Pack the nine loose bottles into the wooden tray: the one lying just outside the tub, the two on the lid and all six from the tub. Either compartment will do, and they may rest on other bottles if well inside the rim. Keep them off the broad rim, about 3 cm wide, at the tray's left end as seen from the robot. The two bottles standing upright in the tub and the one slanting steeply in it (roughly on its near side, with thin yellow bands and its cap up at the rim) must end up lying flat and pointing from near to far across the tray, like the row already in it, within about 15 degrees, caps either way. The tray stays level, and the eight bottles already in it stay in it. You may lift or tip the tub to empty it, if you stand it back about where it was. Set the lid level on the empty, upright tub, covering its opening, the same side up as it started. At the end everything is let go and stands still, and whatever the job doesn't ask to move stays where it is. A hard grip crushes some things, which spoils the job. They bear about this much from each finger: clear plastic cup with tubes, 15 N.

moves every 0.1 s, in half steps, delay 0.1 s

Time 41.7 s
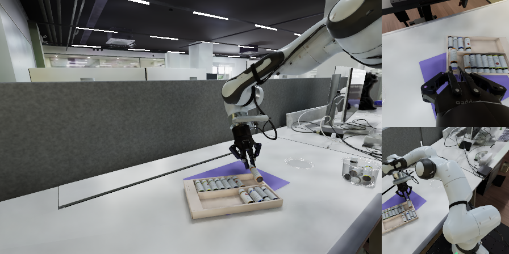C513 R557580414510579439401500484020e608472367

R506498500
Re493498498
hold
hold
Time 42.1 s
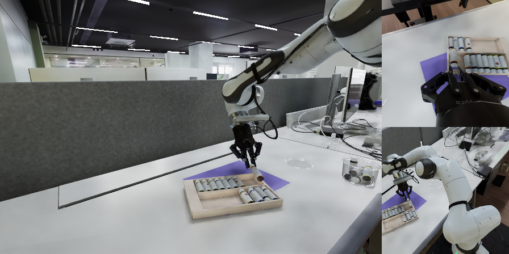C513 R558580414510579439401500484020e608471367

hold
hold
hold
hold
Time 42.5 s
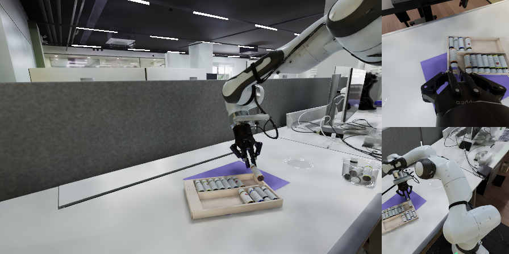C513 R558580414510579439401500484020e607472367

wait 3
R498504501499496498490
R494510502499494498490
R492516502
R497520503
R503518503
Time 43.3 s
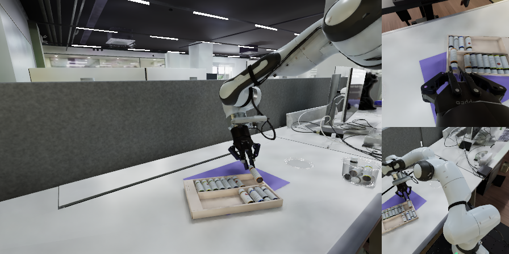C513 R557583414512578439402501481020e605474367

R501518504
R499512503
R499504503
hold
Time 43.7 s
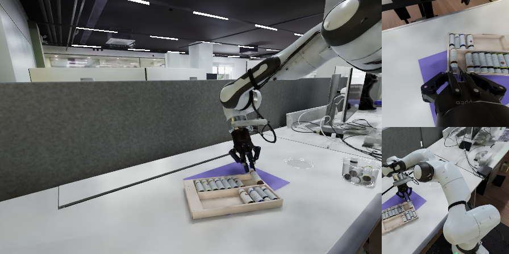C513 R557585414512578439402501482020e605476367

hold
hold
hold
R500500500500498500514
R500500500500500500505
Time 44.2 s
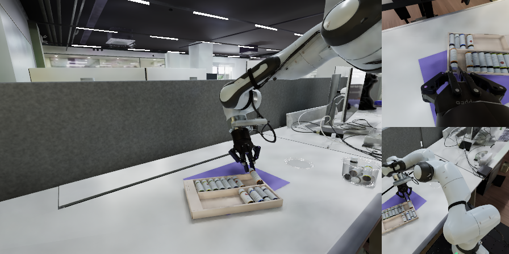C513 R557585414512578439402500481020e605475367

R500480506502500499505
R499458511502500499505
R531444511512504498500
R563448507525510498500
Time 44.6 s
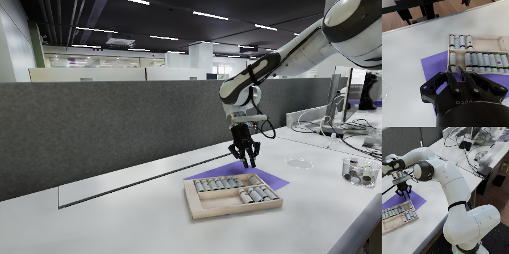C513 R558578417513580442402503482026e608467365

R602474498537514498500
R574492488527510498500
R575504486530510496500
R594502497540514493500
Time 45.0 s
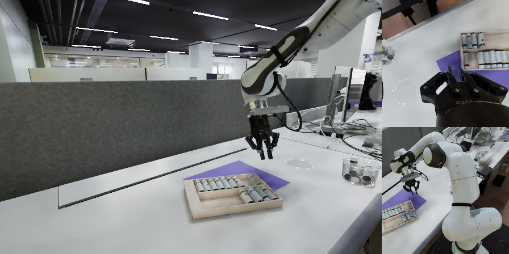C513 R575574417511591459401508492026e621444357

R634490492551516494500
R636488485549516496500e532394412
R621496490549514495500e509424424
R620498492548516493500
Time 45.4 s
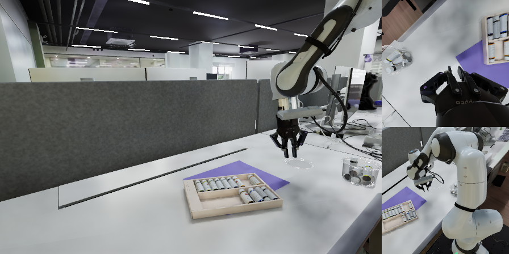C513 R602572418512599492401512508026e627427344

R625494490550516492500
R627494494551516494500
R606496497544514494500
R568498497528508497500
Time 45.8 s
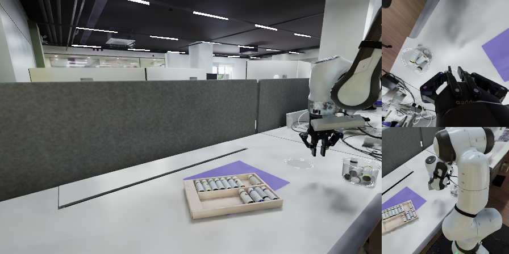C513 R629570416518596523404512524026e626420336

R536498507520504496500
R531498505518506498500
R540498495516506499500
R549504482515506499500
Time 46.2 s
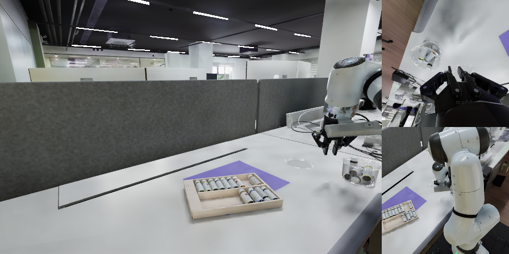C513 R636569417521591535405511529026e624420337

R555500488518506498500
R539496502518504498500e551496494
R563492505527508498500e570490481
R585492497533512498500
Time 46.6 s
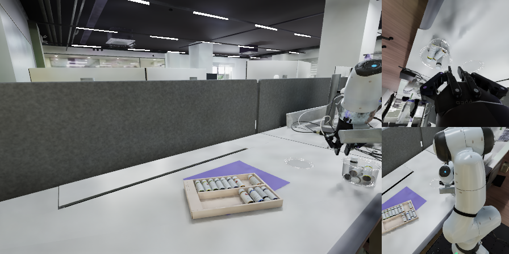C513 R648569417525585545407509536026e630420336

R578496493530508496500
R546496493521504499500
R508498499511502501500e527498487
R501500496e522498491
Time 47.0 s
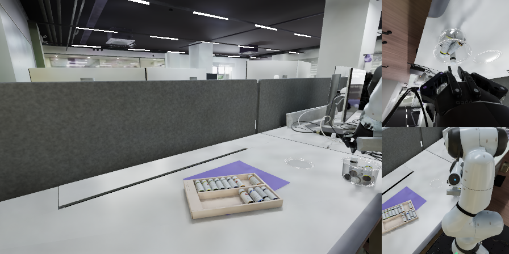C513 R660567417529576558409504541026e639419333

R501502491
R496500495
R491500497
R496502495
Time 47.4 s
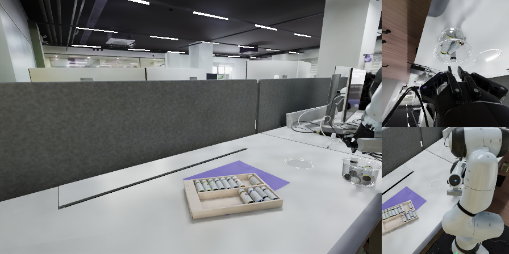C513 R660568417529576558409504541026e641419332

R499502496
hold
hold
R502510506502492499506
R504520511505484496506
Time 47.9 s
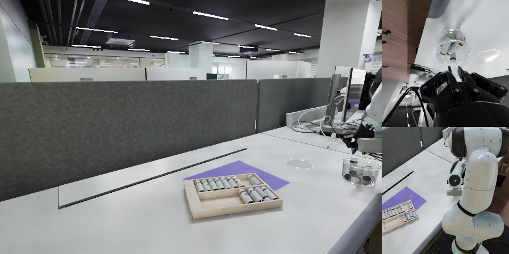C513 R660568416529576558408504539028e642420333

R507534523506486498500
R507538527504492499500e552534523
R504528526e553528514
R511518515
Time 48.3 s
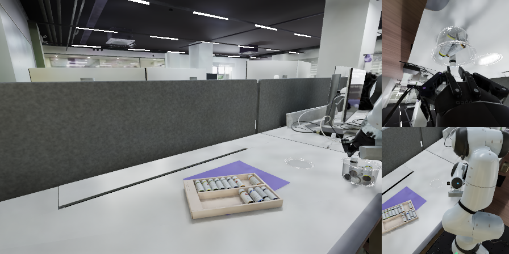C513 R661574421525574562406504533032e646424336

R504508505
R490500509
R496502501
hold
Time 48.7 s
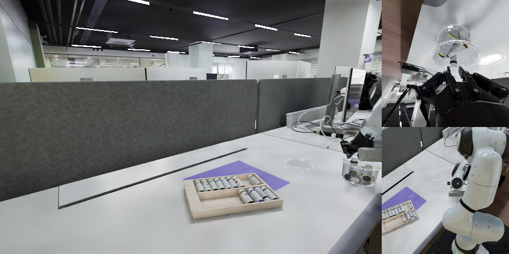C513 R662575422525574562406505533032e650426337

hold
hold
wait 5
R501500502500500500467
R501500502500500500467
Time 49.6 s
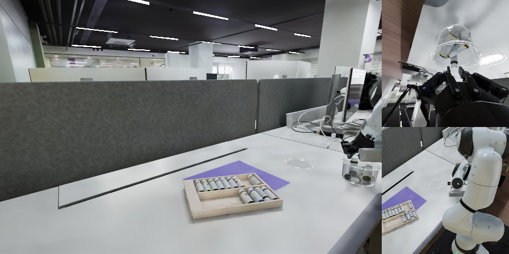C513 R662575422525574562406505533030e650426337

R501500502500500500471
R500500500500500500479e532506487
R500500500500500500479e539506485
R506500498500502500479
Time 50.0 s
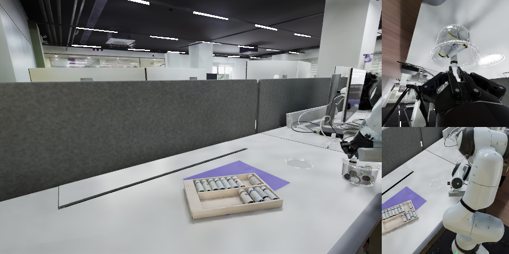C513 R662575422525574562406504533020e652426336

R499478498
R488456502
R497430499e500464448
R501424496e502462441
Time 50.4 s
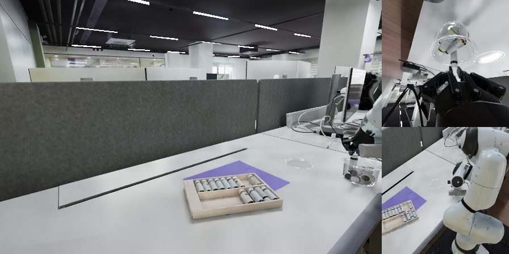C513 R662570422525574563406504533020e652423332

R491424492494500500490
R477422493492496501490
R432440497482492502490
R449478493484496501490
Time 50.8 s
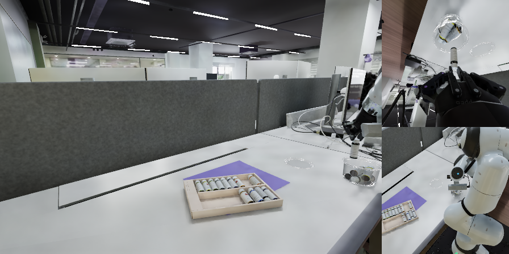C513 R656553421523578559405505530020e647416323

R443502493477496501490
R458500495483494499490
R437496495478494503490
R441500494480494502490
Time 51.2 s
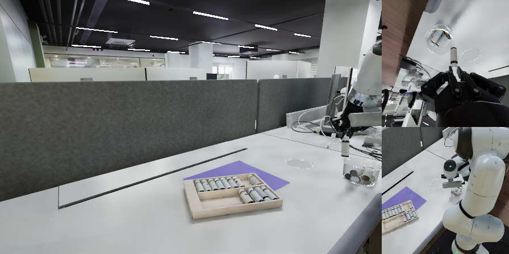C513 R645553421520585549404508526020e640414323

R432510491473494502490
R439508493477494501490
R426508493473492502490
R436508491476492504490
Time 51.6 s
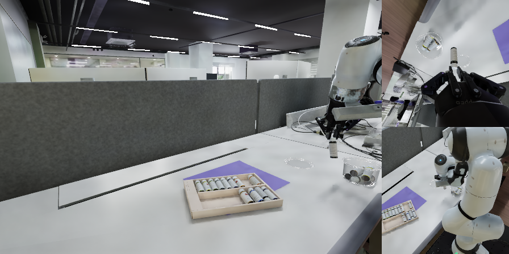C513 R631555419517592536403510521020e636413324

R413510491468490504490
R386514487460488505490
R362514491452486507490
R365510494454486507490
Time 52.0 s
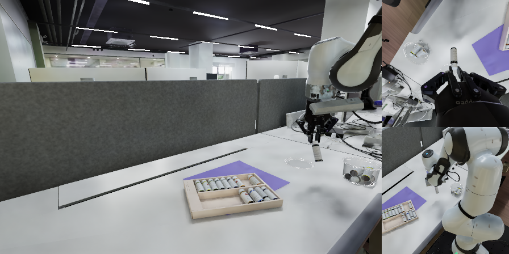C513 R609557417513598512401512510020e634417330

R374514495454486507490
R371514492454486507490e483562583
R368508495454488509490e467570586
R366504496456486508490
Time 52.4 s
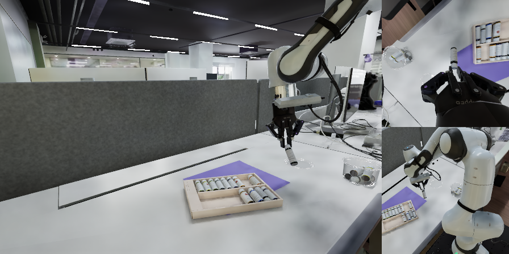C513 R586561415510598485401510499020e631427343

R370506494454486509490
R373516498454488509490
R373520498454488509490
R408546501466490507490
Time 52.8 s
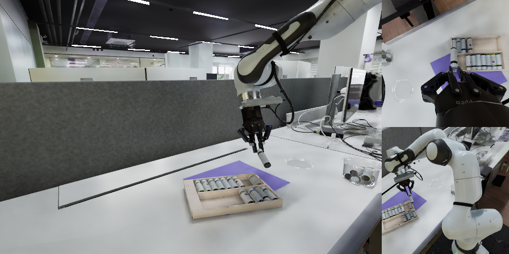C513 R557566412510588453401504487020e618450360

R441570505479494507490
R479564507490500509490e473564515
R496542506496500508490
R496504506498500507490
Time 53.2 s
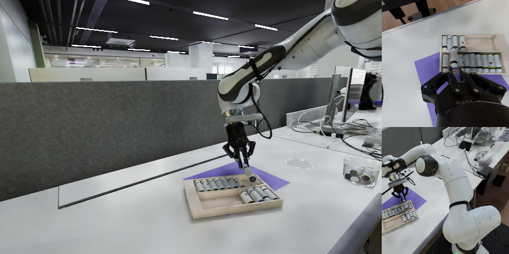C513 R550581413511584446401503484020e608467366

R492492501497500505490
R497490503498502507490
R499490503498502507490
R496490501498500507490
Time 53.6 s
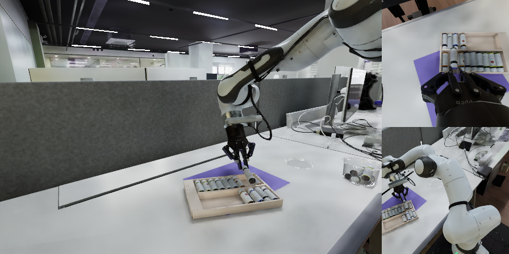C513 R550581413511584447401503484020e607468366

R496488499496500508490
R497492499
hold
hold
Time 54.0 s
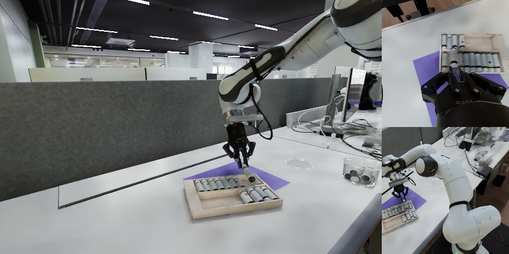C513 R550580413509583445401500484020e608467366

hold
hold
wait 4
R499506503497496499490
R497512503494494496490
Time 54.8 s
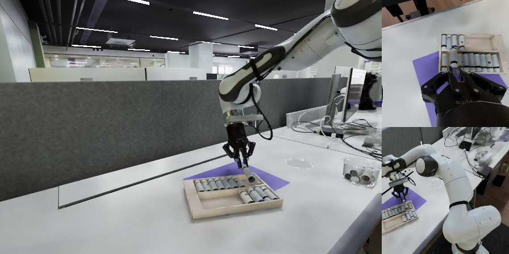C513 R549580413509583445401499483020e607469366

R499518503494496496490
R497518503
R503516503
R503516503
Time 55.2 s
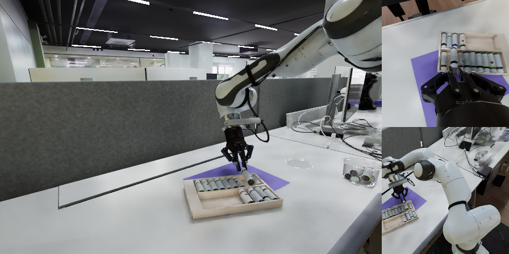C513 R549583413511581443402500482020e605474366

R500512500
R500504500
hold
hold
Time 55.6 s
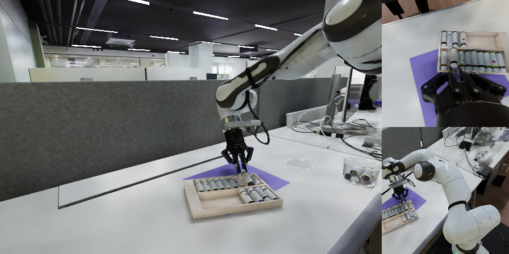C513 R549585413511581443402500482020e605475367

hold
hold
R502500499500498500514
R503498501500498500506
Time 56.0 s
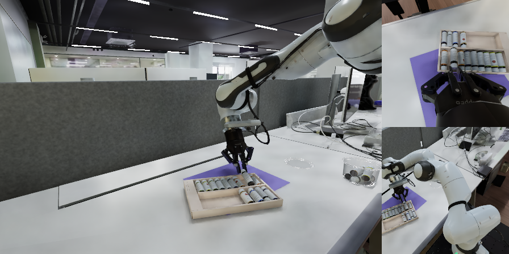C513 R549585413511581443402500481020e605474367

R502474506500500500506
R499452511
R541444510508510493500
R582454505515520487500
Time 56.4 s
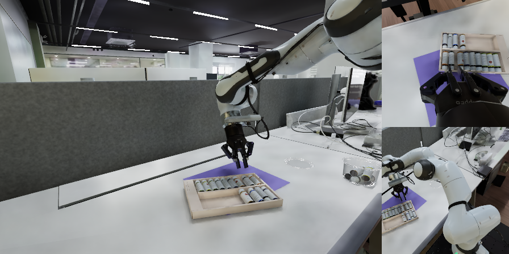C513 R551577415512582445401504484026e608467365

R627478494520526485500
R635490489522528484500
R635498487523528482500
R631496489523528482500e536408450
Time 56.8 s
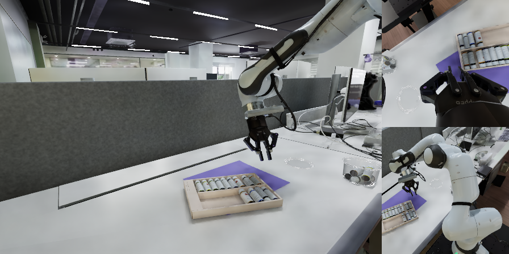C513 R579574415513588455402517506026e621448360

R634492492523528482500e525418448
R632494490525530481500
R629496489525530481500
R634498492523528482500
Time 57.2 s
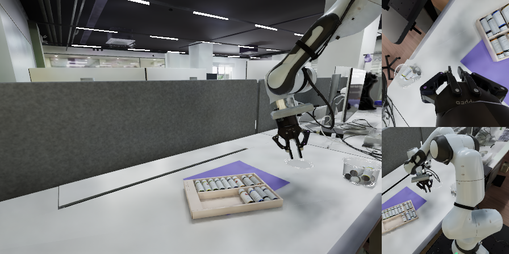C513 R607572414518593467409528531026e628433350

R635494494523528482500
R635494494523528480500
R632494492525528479500
R632494492523528480500
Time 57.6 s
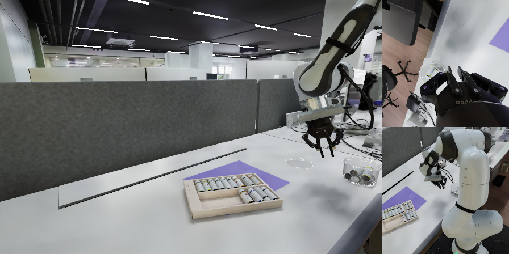C513 R636570412526594478423533555026e633425342

R625498495523526482500
R616500495522524482500
R579512497515516489500e500500500
R550520498508508493500e497508511
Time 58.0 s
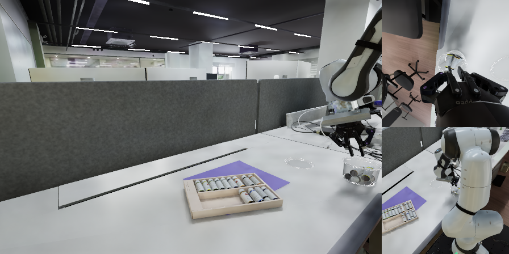C513 R661570411533593486438533572026e635423339

R516516503503504497500
R503506503
R499498504
hold
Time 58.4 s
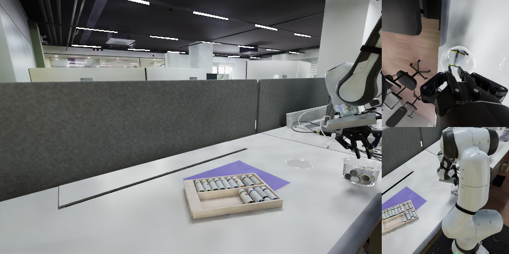C513 R663572411535593487440532573026e635424340

hold
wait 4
R496506499502506508500
R489508499504512513500
R480516498509522527500
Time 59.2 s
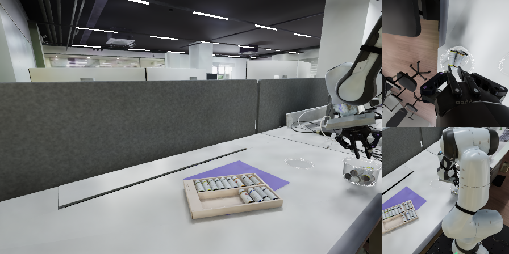C513 R662572411532594487442530575026e636424340

R472520497510528537500
R469526495511528541500
R473530496510528537500
R480540496507516521500
